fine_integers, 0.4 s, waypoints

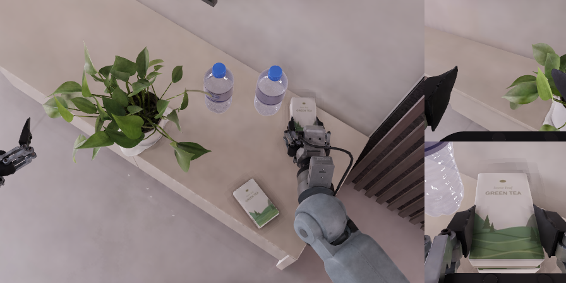R 514 -266 44, 86 -19 -47, -22 -98 0, 53. L 544 339 287, 93 -24 -28, -26 -97 0, 92. Camera 129 30 1197, 31 -6 -95, -20 -98 0
51395,-26574,4366,25829,-2844,15542,5277,54374,33916,28652,23784,-3082,17809,9220

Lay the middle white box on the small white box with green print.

49969,-26100,5872,25835,-2844,15524,4062,54374,33916,28652,23784,-3082,17809,9220
